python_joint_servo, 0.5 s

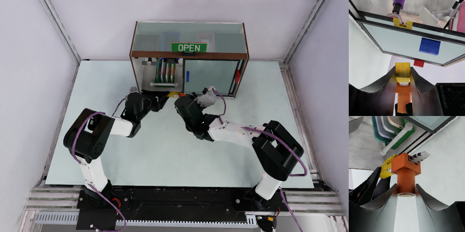R joints 49 99 60 7 40 73, 373 -2 150, 91 7 -41, -27 -66 -71, 23. L joints -23 107 42 52 8 -95, 427 66 133, 84 -50 -21, 24 -1 97, 18. Camera -169 6 955, 51 2 -86, 2 -100 -2
right.servo_j([0.849, 1.723, 1.043, 0.116, 0.698, 1.274])
right.gripper.move(0.023)
left.servo_j([-0.396, 1.860, 0.734, 0.903, 0.143, -1.655])
left.gripper.move(0.018)

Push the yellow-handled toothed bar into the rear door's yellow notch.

right.servo_j([0.828, 1.690, 1.016, 0.075, 0.732, 1.255])
right.gripper.move(0.000)
left.servo_j([-0.345, 1.848, 0.707, 0.912, 0.113, -1.646])
left.gripper.move(0.000)
